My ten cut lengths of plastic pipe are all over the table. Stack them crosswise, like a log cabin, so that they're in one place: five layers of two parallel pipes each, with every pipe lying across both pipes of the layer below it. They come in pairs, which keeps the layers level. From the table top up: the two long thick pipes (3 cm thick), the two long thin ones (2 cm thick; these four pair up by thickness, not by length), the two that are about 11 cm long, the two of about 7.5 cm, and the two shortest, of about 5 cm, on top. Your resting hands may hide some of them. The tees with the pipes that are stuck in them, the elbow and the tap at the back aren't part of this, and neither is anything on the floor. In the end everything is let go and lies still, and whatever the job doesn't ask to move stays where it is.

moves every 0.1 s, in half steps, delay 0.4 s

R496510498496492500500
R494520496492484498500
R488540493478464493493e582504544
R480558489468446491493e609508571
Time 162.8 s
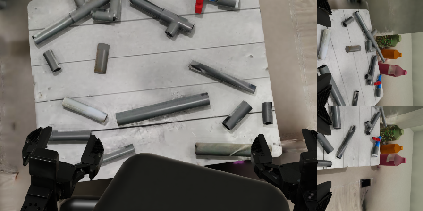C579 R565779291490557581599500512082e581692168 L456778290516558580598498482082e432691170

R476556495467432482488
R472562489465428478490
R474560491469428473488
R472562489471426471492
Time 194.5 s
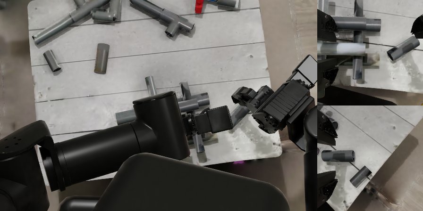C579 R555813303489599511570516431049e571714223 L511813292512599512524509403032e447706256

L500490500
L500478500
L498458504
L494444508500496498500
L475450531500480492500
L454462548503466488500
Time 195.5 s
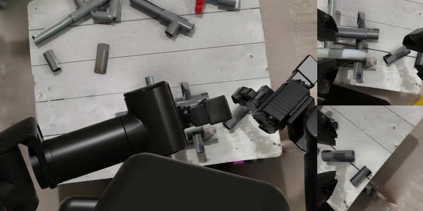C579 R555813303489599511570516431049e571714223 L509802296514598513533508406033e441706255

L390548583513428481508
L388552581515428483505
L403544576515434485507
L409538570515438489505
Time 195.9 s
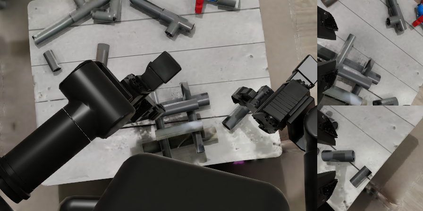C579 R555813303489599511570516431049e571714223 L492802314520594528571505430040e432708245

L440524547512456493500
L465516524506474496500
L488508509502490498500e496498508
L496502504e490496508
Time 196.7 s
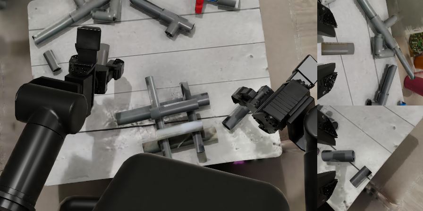C579 R555813303489599511570516431049e571714223 L465813336507585553599499488050e437712237

hold
hold
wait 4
L500510500
L500518500
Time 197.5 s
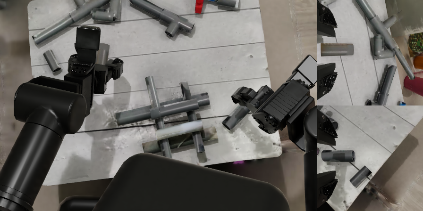C579 R555813303489599511570516431049e571714223 L464813336507585553599500488050e437712238

L502534500498498500500
L506546504
L506546504500496498500
L504540504
L504524504e507492530
L504512504e499492522
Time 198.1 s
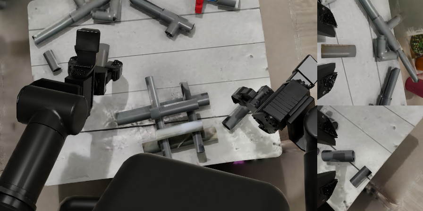C579 R555813303489599511570516431049e571714223 L464819336506585553599500489050e439711240

L498502504500500502470
L500500500500498502470
L502500502500500500477
L504500500500500498491
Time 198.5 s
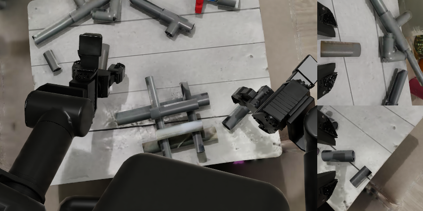C579 R555813303489599511570516431049e571714223 L464826337506585553600499491050e443710245

L504500500500500500491
L502500498500500500491
L504500498
L504502500
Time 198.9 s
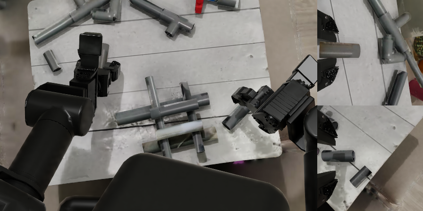C579 R555813303489599511570516431049e571714223 L464826337505585553600500492030e442710246

L502500500
hold
hold
hold
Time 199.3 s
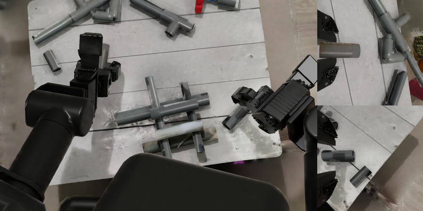C579 R555813303489599511570516431049e571714223 L464826337505585553600500492030e442710246

hold
L510486490
L519470481500496500490
L550436452500488498490
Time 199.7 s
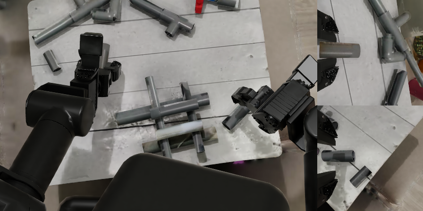C579 R555813303489599511570516431049e571714223 L464826337505585553600500492030e442710245

L575412425500484498490
L600406406500482496490e500514400
L605412399498480496490e516508411
L613436397498482496490
L613460397500480498490
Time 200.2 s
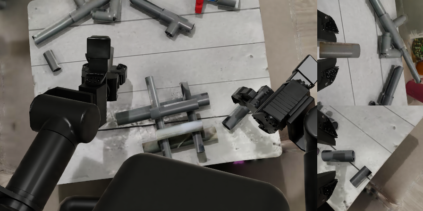C579 R555813303489599511570516431049e571714223 L473813329500584554600501499030e441713233

L605490401500482498490
L598508408498484496490e548496466
L563518435498488498490e520498495
L542516462
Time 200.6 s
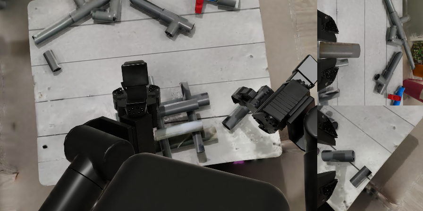C579 R555813303489599511570516431049e571714223 L490800312492584553599501513030e445714217

L518506491
L508502498
hold
hold
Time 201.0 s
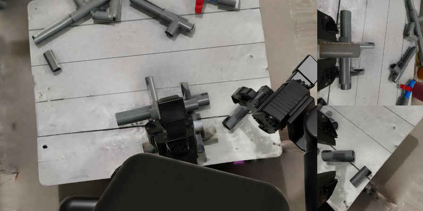C579 R555813303489599511570516431049e571714223 L506801296488585552597499523030e454714210

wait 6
L502502500500498500490
L502504500
L502514498
L502522498e485504531
L502520496e478506537
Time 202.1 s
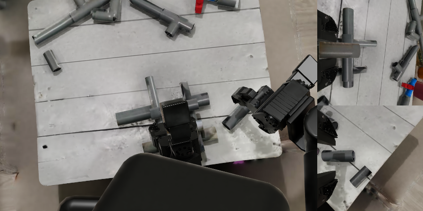C579 R555813303489599511570516431049e571714223 L507802295488585552597499524030e455714210

L498512502
L500506500
hold
hold
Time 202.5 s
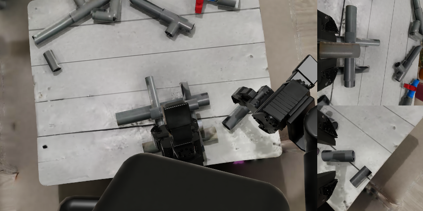C579 R555813303489599511570516431049e571714223 L508805295488585551597499525030e455714213

hold
hold
R496500500 L500500500500500500514
R492500500 L500500500500500500513
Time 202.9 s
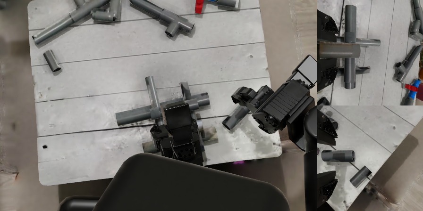C579 R555813303489599511570516431049e571714223 L508806295487585552597499524030e454714215

R482504499 L500486500500500500510
R476506501e518498505 L500472500500500500505e471502519
R478508499e528496507 L486448505e451502522
R492512496 L473430517500500500500
R492508498 L444434538498494498500
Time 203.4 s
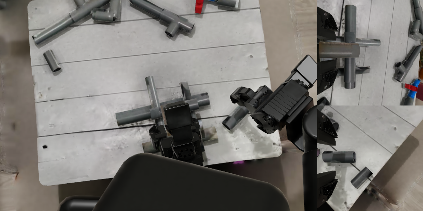C579 R554813303489599511570516431049e571714223 L508805295488585552597499524039e453714215

L412450552496492496500
Re530496507 L383474567498490496500
Re538494508 L377492575498488496500
R506502498 L373522572496488496500
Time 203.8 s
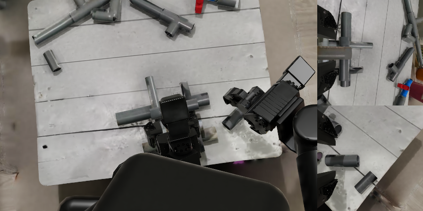C579 R550814303489599511570516431049e574714224 L504793297488586550597498526042e443714218

L373538574496488496500
L369556570496488498500
Re524494509 L371560572496488498500
Re528494509 L369562570494488498500
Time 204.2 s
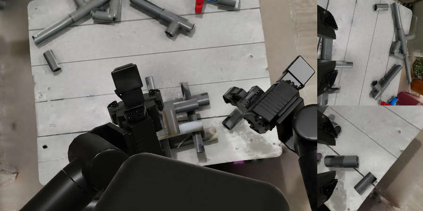C579 R550814303489599511570516431049e577713224 L484791309488587547595495532042e432712222

R504502498 L371558572496488496500
L379548567496490496500
L387542561496490498500
L422524545498492500500
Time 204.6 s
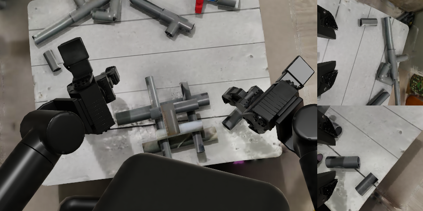C579 R550814303488599511570516430049e579713225 L459803323489589543592493539042e425710230

Re520494509 L455510528
Re518494509 L487504511
L494502502
hold
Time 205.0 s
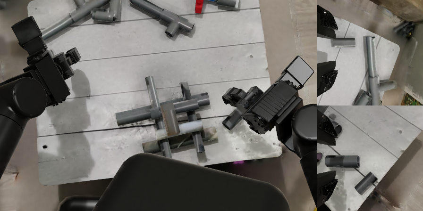C579 R550814303489599511570516431049e581712225 L434813337488591540588491546042e424706243

hold
hold
hold
hold
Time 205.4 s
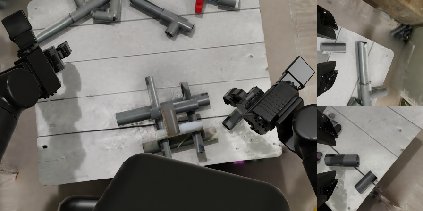C579 R550814303489599511570515431049e583712226 L433814338488591540588491546042e424705246

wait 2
R500510500
R500518500
R500536496
R500550496
R500550494
R502542494e497496528
R502528494e505496522
R506518494
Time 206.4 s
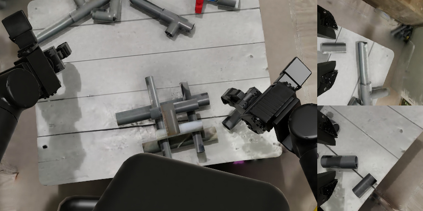C579 R549819304488599512571517431049e582712228 L433814338488591540588491546042e424705246

R506508496498500498469
R504504498498500500469
R502502498500500500476
R502502498500500500490
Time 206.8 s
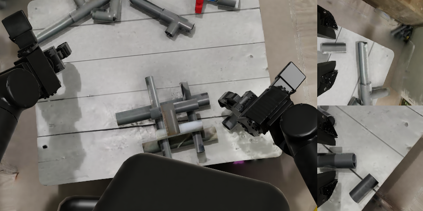C579 R549826303488599511571516431049e581711233 L433814338488591540588491546042e424705246

R502502496498502500490
R504502496498502500490
R504502496
R504502496
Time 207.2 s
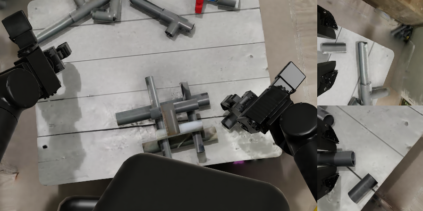C579 R549826303488599511571516431029e581711233 L433814338488591540588491546042e424705246

R504502496
R504502498
R504502498
R502502498
R502502496
R502502496
R502502498
R502502498
R502502498
R502502498
R502502496
R502490498
R502478498
R494450502504492502490
R484430501506486504490
R462422500510468510490
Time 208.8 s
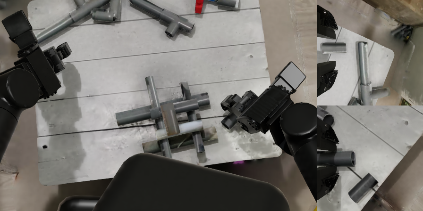C579 R549826303488599510570515431029e581711233 L433814338488591540588491546042e424705246

R442420499511450515490
R432430497511438519490
R424438499511434523490
R428462499509434522490
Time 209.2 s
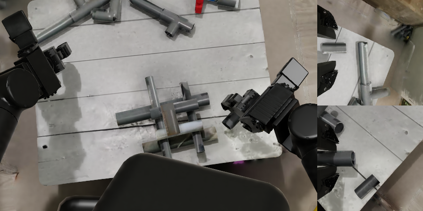C579 R547816302486598511575518437029e586710230 L433814338488591540588491546042e424705246

R430482497507434522490
R440494493501438520490
R444498495499444518490
R462500500500462510490
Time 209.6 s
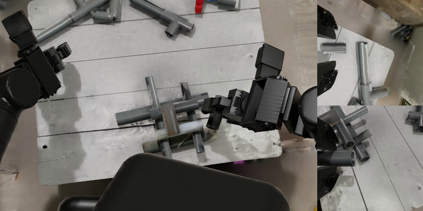C579 R532803301466594508591535476029e592707236 L433814338488591540588491546042e424705246

R480500499498478504490
R494502496498490502490
hold
hold
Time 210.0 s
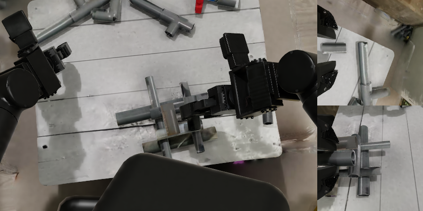C579 R518801300452587492586549515029e588702253 L433814338488591540588491546042e424705246

hold
hold
R502502500
R502504502
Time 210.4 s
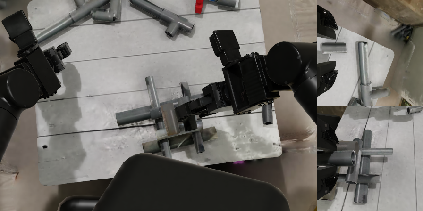C579 R516801299451587488584550521029e586700258 L433814338488591540588491546042e424705246

R502514502
R500522502
R498520498
R500512500
R498504502
hold
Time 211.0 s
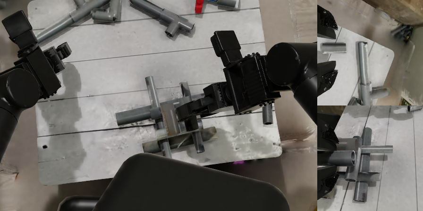C579 R517803300452587488584550521029e585700258 L433814338488591540588491546042e424705246

hold
hold
hold
hold
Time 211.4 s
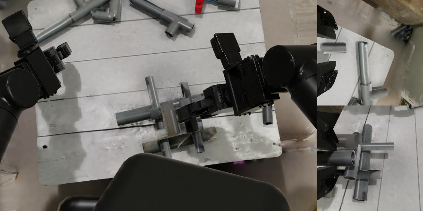C579 R517806299452587488584550520029e584700259 L433814338488591540588491546042e424705246

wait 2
R500500500500500500514 L500508500
R500500500500500500512 L500518500500498498500
R502486500500498498510 L502532502500496498500
R504470500 L504544506500496500500
R528456505504480494506 L504544504500496500500
R552454504509464488505 L504536506500494500500
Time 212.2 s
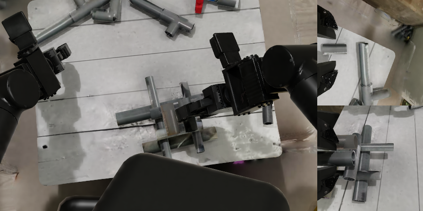C579 R517806299452587488584550521033e584700259 L433816337488591540588491546042e425705247

R575470513517446483510 L500520506
R592492510521432481508 L504508506
R604524507525426481513 L502502508502500500473
R604546505527424483510 L502500506502500500473
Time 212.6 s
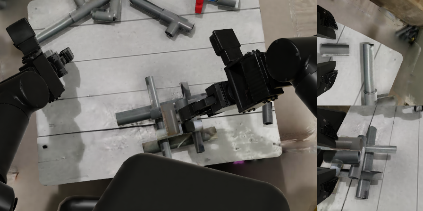C579 R521800299456589485584546529042e587697260 L433824337487591539587491549042e431705252

R604560495527424485514 L502496506502500500479
R604564497529424489510 L502496504500500500491
R598558494526430495512 L500498504500500500491
R590550492522436499509 L498498504500498500491
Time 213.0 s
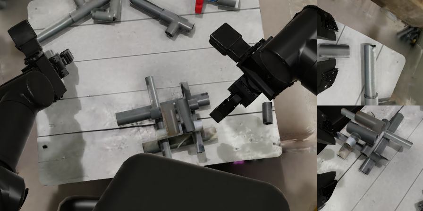C579 R540801304476596485563527572053e595689267 L433827337487591539586491550031e435705255

R564532493514456501507 L500496504
R542520492506476500500 L502496504
R516506501504490500500 L502498504
R508502498e504504490
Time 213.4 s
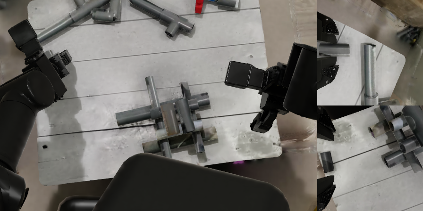C579 R560812305487599498517505598067e603684265 L433827338487591539586491550025e435705255

hold
L502496506
L502496506
L502498504
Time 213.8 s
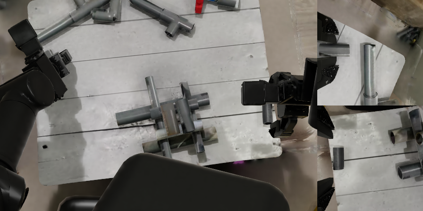C579 R567816305487599501500499600072e607683263 L433827338487591539586491551025e435705255

L502498504
L502498504
L502498504
L502498504
L500498504
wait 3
